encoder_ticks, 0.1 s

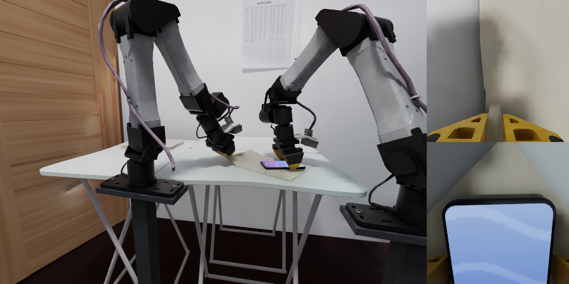R joints 35 118 79 -55 10 108, 307 -89 14, 5 -18 -98, -95 -30 1, 71. L joints -25 87 31 3 5 6, 304 122 31, 51 -32 -79, -54 -84 0, 8. Camera -387 -21 221, 94 27 -20, 28 -96 0
2450,3392,2947,1424,2166,3280,71,1767,3042,2406,2081,2107,2119,8

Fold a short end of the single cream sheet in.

2448,3404,2948,1425,2169,3286,58,1708,2999,2445,2038,2075,2075,0
